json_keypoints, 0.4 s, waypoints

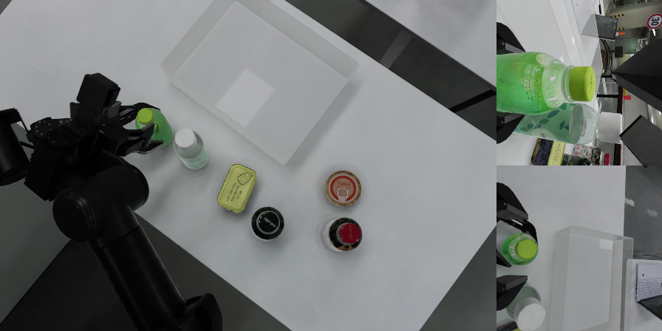R 469 103 199, 64 5 -77, 8 -100 0, 67. L 495 99 67, 68 -69 -26, -71 -70 0, 61. Camera 409 -205 1027, 14 11 -98, 61 -80 0
{"right": {"points": [392.2, 96.3, 291.1, 465.4, 146.1, 199.0, 472.0, 59.0, 198.7]}, "left": {"points": [413.8, 181.5, 98.4, 466.0, 70.4, 67.2, 524.0, 127.3, 67.4]}}

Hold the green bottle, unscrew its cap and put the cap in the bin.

{"right": {"points": [417.5, 96.2, 261.8, 490.8, 145.0, 169.7, 497.3, 59.3, 169.5]}, "left": {"points": [414.0, 181.8, 98.7, 480.8, 85.0, 67.4, 509.6, 113.2, 67.5]}}
